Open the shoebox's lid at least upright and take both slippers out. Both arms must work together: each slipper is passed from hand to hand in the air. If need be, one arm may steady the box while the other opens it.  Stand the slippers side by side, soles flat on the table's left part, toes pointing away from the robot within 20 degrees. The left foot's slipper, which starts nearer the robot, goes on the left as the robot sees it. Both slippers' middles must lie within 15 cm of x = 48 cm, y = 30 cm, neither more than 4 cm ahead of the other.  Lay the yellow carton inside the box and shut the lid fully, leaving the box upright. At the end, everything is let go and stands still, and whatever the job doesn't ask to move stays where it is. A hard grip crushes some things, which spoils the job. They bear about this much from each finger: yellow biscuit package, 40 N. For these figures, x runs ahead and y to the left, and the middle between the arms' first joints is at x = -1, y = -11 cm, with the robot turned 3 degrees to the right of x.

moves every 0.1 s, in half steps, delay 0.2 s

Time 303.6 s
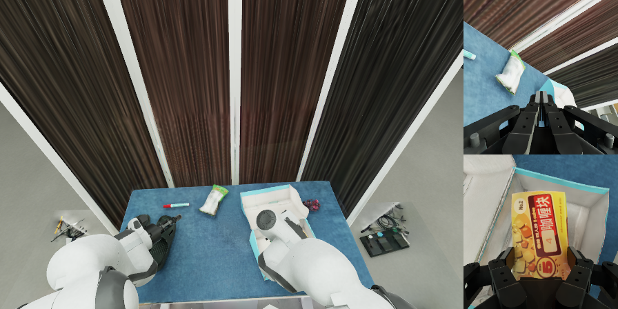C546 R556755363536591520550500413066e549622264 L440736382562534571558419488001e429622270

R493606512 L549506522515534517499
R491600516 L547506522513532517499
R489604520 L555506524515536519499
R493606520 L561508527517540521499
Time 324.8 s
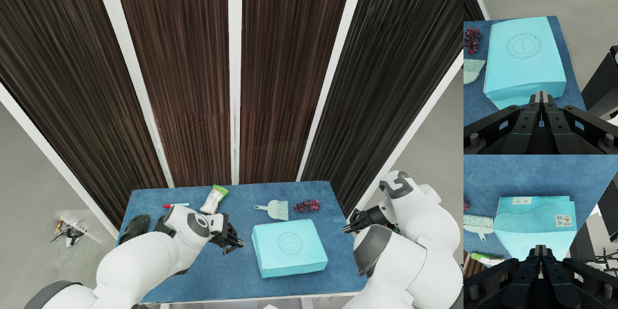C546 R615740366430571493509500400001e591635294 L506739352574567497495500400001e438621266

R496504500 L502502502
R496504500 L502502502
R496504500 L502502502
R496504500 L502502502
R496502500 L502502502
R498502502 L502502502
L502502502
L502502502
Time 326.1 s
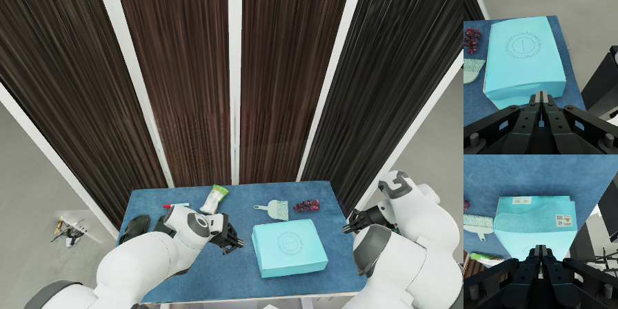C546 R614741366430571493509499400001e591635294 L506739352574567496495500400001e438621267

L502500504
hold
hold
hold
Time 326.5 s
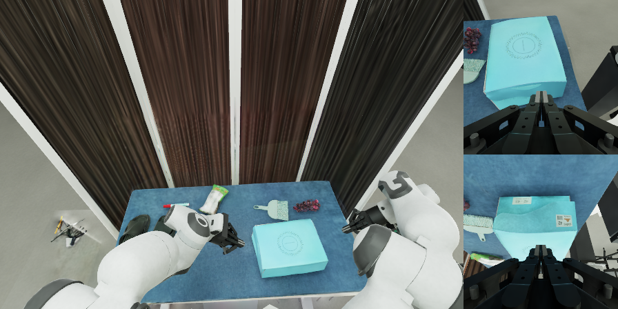C546 R614741366430571493509499400001e591635294 L506739352574567496495500400001e438621267

hold
hold
R500500500502500500540 L500500500500502500540
R500500500502502500540 L500502502500502498540
R500500500502502500540 L500502502500502498540
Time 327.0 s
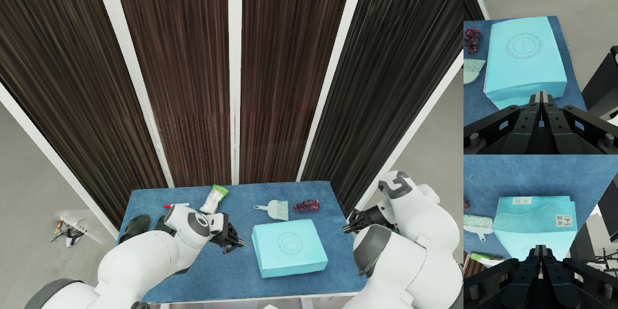C546 R614741366430571493509499400002e591635294 L506740352574567496495499400003e438621267

R500498500502502500540 L500502500500502498540
R500498502502500500540 L500500500500500498540
R500498502502500502540 L502500500500500500540
R500500502502500502540 L502498500502500500540
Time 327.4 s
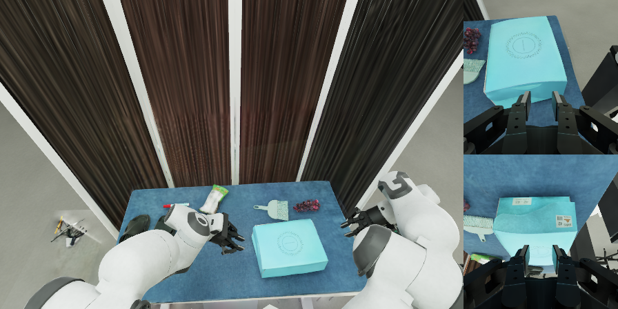C546 R614741366430571493509500400035e590635294 L506740353574567496495499400033e438621268

R500500502502500502537 L502498500502500500540
R500500502502500502528 L502498500500500500532
R500500502502500502519 L500500500500500500524
R500500502502500502510 L500500500500500500515
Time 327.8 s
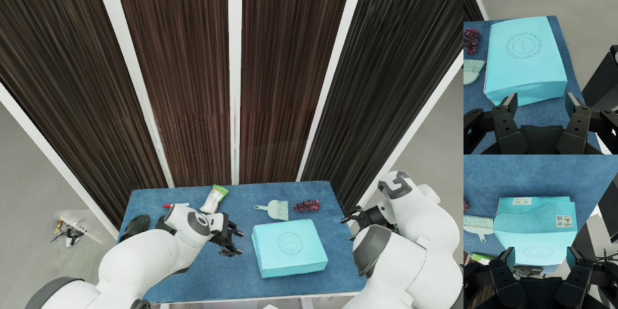C546 R614741366430571493509500400070e590635293 L506740353574567496494500400066e438621268

L500500498500500500507
hold
hold
hold
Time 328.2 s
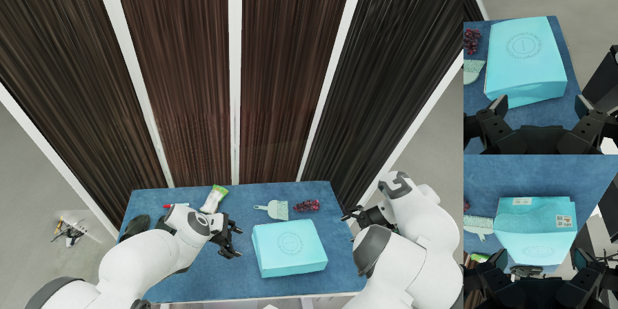C546 R614741366430571494509500400085e590635293 L506740353574567496494500400085e438621268

hold
hold
hold
hold
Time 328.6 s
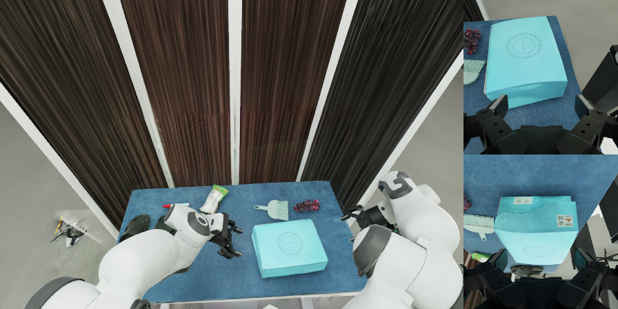C546 R614741366430571494509501400085e590635293 L506740353574567496494500400085e438621268

hold
hold
hold
hold
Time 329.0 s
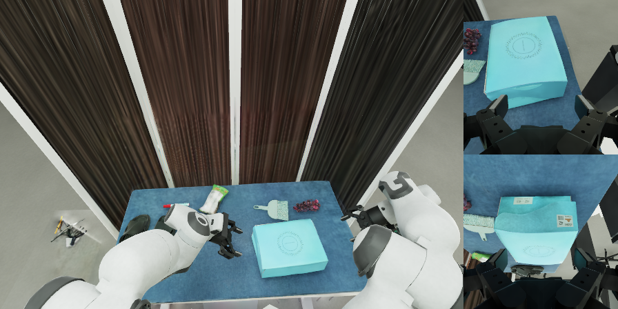C546 R614741366430571494509501400085e590635293 L506740353574567496494500400085e438621268

hold
hold
hold
hold
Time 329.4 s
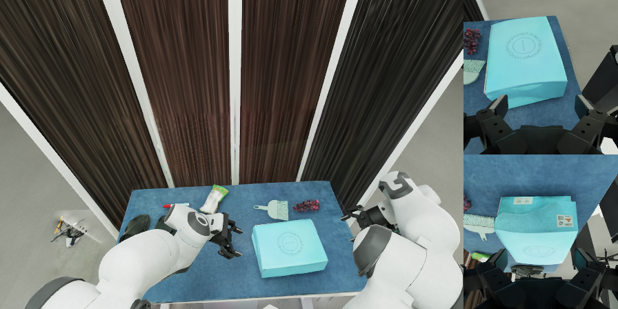C546 R614741366430571494509501400085e590635293 L506740353574567496494500400085e438621268

done
